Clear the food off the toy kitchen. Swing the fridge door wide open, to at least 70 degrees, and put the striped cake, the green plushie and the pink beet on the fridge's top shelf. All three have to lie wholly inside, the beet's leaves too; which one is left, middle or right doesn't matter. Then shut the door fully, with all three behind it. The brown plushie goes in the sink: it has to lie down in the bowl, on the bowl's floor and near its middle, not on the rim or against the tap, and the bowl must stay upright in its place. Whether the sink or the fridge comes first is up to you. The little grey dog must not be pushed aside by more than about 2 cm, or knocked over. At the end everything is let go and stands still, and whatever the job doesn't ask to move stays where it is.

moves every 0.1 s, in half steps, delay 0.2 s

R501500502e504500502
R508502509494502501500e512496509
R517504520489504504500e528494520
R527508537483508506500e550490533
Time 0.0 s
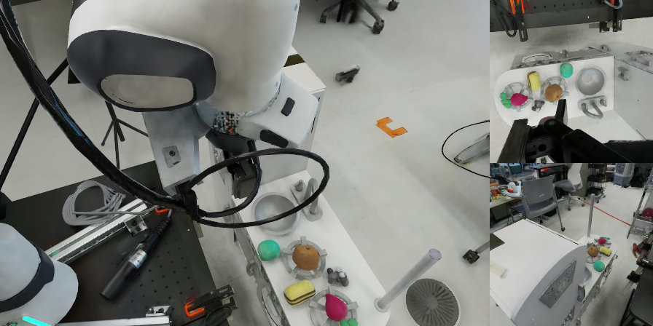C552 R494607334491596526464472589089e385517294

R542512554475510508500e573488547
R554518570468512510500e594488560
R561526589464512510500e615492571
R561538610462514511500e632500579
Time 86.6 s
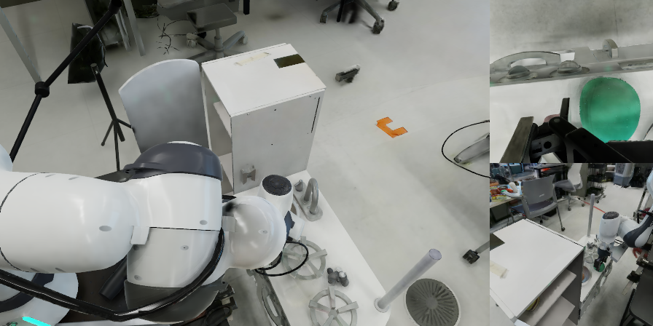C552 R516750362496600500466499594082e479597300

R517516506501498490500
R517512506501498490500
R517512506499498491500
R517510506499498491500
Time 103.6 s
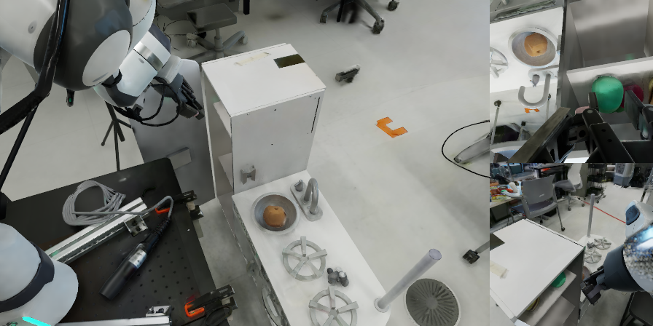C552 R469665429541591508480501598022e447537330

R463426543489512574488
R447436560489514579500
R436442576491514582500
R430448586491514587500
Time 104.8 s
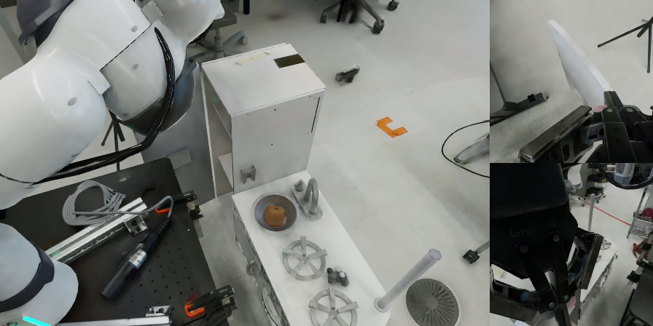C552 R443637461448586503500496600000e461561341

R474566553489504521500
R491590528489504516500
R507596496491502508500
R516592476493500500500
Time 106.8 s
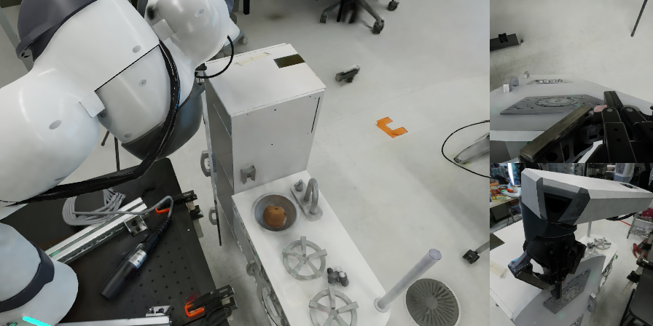C552 R464653454475595518480477595000e465559329

R538512489497498488500
R532510490497498490500
R528510492497498490500
R525510492495498491500
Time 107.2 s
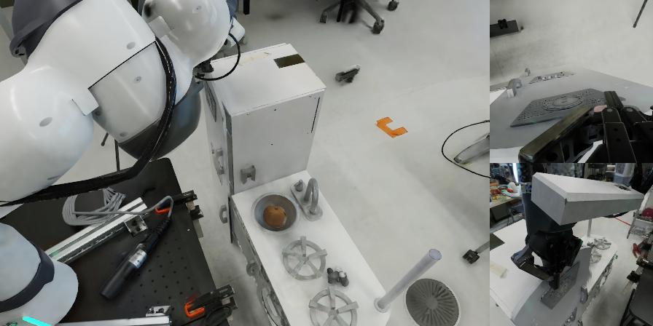C552 R467654454478596518478477595000e465558328

R525510492495500491500
R525510492495500491500
R525510492495500491500
R525510492495500491500
R525510492495500491500
R524508493496500493500
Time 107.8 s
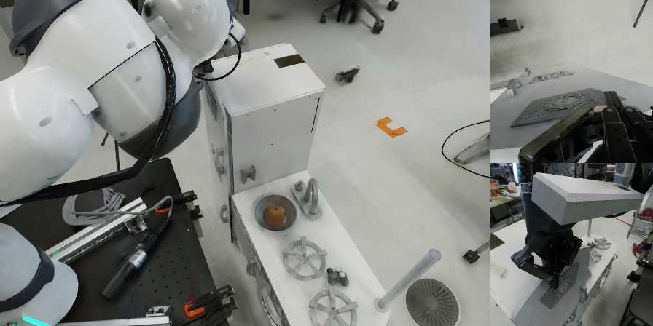C552 R468654454478596518477477595000e465557328

R517506494497500495500
R514504496
R514504496
R514504496
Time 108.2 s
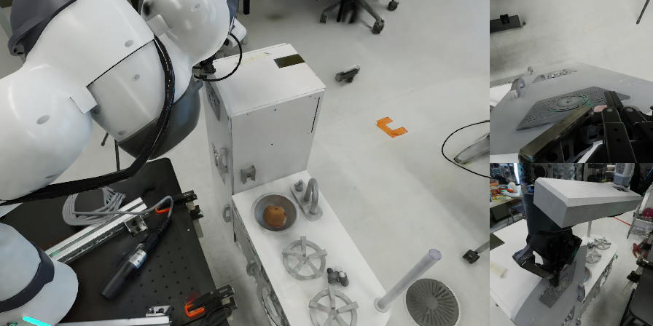C552 R469654453479596517477478595000e464557328

R514504496
R514504496
R512504497
R512504497
R512504497
R512504497
R512504497
R500496488498500497540
R487490478498500497540
R474470460499500498540
R458452446500502500540
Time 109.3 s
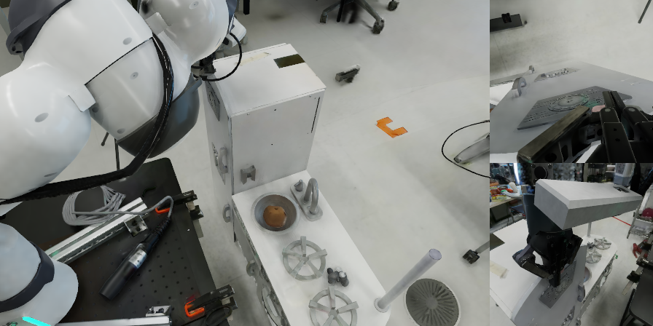C552 R469654452481597516476480595012e464556327

R461430430501502502540
R462416418499504503540
R468418419500504504540
R469426421499504505540
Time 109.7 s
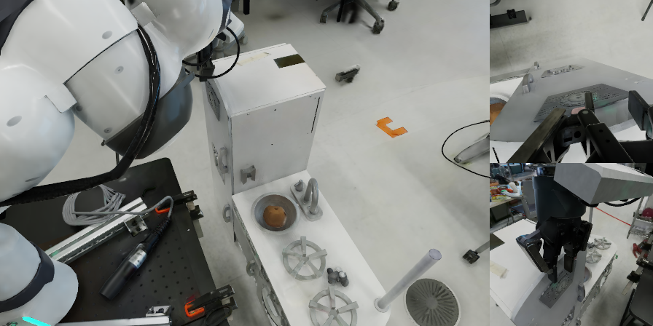C552 R469647446484597517475479595048e462551322

R468444435497502507532
R466460448498500508524
R465474465498498508515
R463484478498498508506
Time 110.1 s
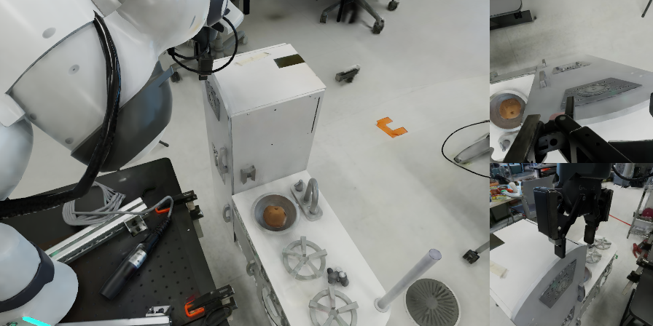C552 R470638438485597517477480595083e459544313

R463488485499498510500
R465488488499498510500
R466488490501498509500
R468488489501498509500
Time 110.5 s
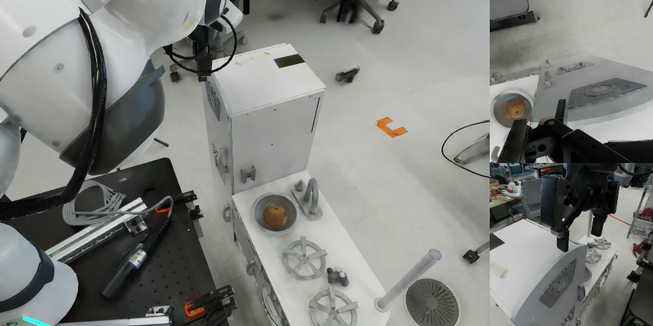C552 R469637436485598516477480595089e458543311

R468488489501498509500
R469486491501498509500
R469486491501498509500
R469486491501498509500
R469486491501498509500
R469486491501498509500
R473488490500498507500
R481492492
R491498496
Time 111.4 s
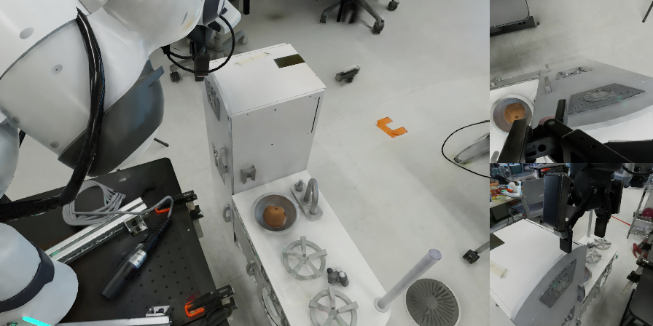C552 R466636436482597517478480595089e458543311

R496500498
hold
hold
hold
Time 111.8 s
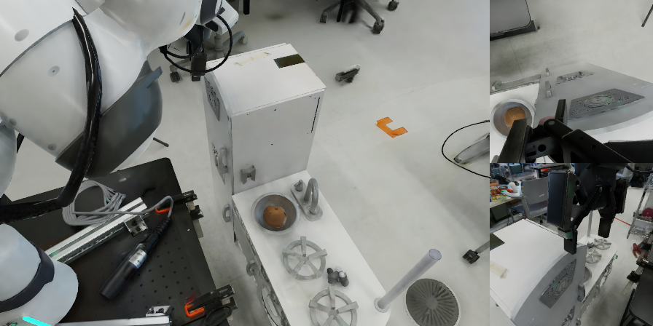C552 R465636435481597516477480595089e458542310

hold
hold
hold
hold
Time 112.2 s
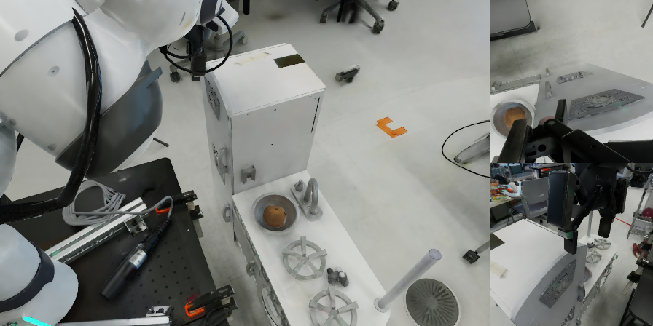C552 R465636435481597516477480595089e458542310

hold
hold
hold
hold
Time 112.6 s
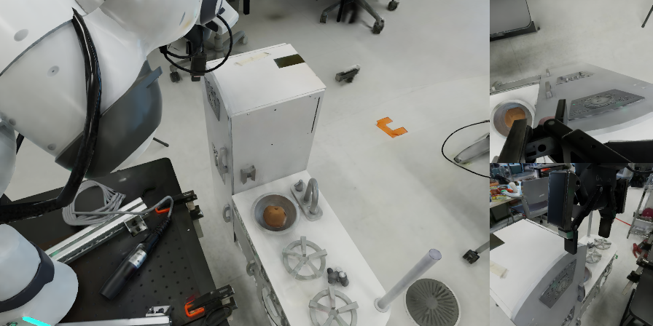C552 R465636435481597516477480595089e458542310

hold
hold
